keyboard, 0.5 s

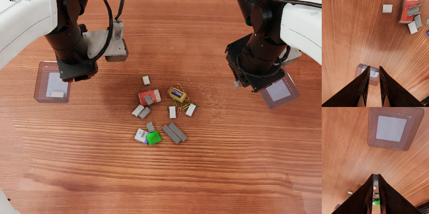R 175 631 321, -4 100 5, 49 6 -87, 12. L -150 629 339, 4 100 6, 28 4 -96, 23. Camera 701, 1 92 38, 100 -1 0

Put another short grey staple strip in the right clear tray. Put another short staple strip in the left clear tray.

R> d66 f11 s4 k1 e7 x6 L> d66 w10 k1 q18 l2
